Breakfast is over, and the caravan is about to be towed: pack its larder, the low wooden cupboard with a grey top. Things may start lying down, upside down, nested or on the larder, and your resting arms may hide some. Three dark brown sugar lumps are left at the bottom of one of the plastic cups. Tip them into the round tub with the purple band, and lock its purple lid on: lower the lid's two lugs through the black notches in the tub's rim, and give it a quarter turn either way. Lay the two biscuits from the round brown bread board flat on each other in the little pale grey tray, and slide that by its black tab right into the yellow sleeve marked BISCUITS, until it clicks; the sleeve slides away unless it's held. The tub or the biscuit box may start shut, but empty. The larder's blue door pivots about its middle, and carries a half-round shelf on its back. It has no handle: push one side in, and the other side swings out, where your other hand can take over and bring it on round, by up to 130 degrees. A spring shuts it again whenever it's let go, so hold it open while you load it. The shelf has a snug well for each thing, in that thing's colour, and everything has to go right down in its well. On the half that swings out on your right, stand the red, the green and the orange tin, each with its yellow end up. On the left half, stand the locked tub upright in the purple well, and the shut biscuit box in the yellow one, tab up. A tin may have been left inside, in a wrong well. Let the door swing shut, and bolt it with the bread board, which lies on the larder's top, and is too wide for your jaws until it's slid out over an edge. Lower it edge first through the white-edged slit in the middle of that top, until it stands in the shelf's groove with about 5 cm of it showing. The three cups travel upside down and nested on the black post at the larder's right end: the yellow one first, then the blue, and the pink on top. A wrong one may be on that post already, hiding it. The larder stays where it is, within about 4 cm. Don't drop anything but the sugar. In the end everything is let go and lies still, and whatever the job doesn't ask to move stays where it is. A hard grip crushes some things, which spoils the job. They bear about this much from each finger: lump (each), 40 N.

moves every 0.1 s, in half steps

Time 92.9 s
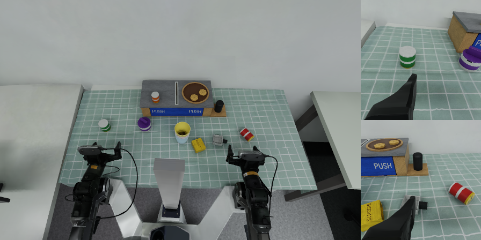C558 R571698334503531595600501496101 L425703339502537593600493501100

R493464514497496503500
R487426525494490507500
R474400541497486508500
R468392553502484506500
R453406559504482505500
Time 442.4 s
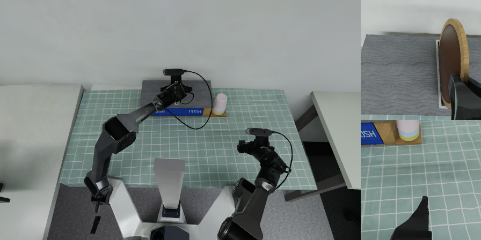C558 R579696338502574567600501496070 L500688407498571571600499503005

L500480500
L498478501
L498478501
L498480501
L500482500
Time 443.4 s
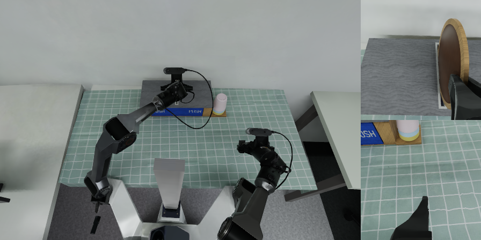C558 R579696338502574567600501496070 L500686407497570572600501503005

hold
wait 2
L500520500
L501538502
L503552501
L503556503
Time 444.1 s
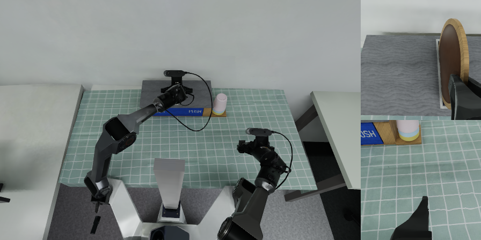C558 R579696338502574567600501496070 L500690406497570572600501503005

L502554504
L502552504
L503550503
L503550503
L503540503
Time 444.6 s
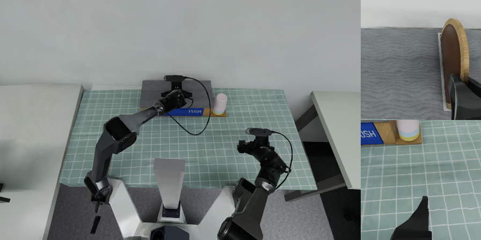C558 R579696338502574567600501496070 L500696407497569573600501503005

L503538501
L503540501
L503542501
L502536499
L502534499
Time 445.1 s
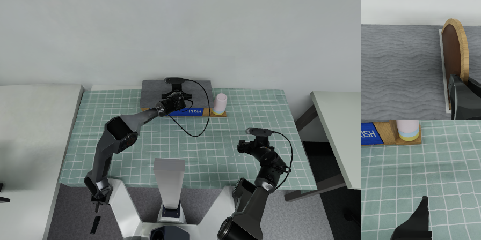C558 R579696338502574567600501496070 L500700407497569573600501503005

L500536500
L502538499
L500538500
L500532500
L500526500
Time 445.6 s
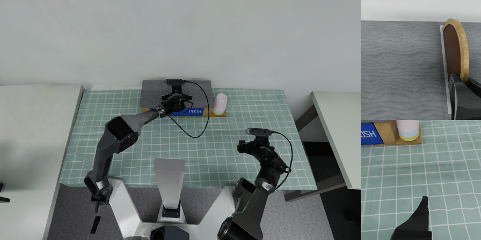C558 R579696338502574567600501496070 L500702407497569573600501503005

L502522499
L502522499
L500522500
L502518499
L501510497
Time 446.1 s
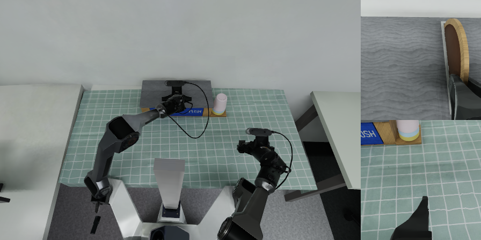C558 R579696338502574567600501496070 L500705407497569572600502503005

L502504499
hold
L500502500499500498514
L502500499499500498514
L502500499499500498509
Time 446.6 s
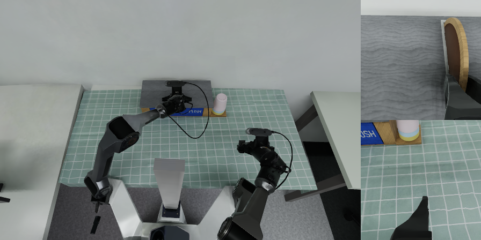C558 R579696338502574567600501496070 L501705407497570572600501503017

hold
hold
hold
L500486485500500500511
L498472470500500500511
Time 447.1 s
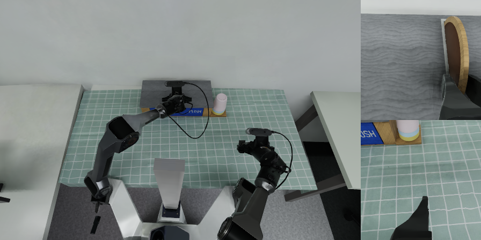C558 R579696338502574567600501496070 L501705406498570571600501502025

L496458460500500500516
L498452455500500500511
L496452454501498502516
L491454454499498503512
L490454452500498504516
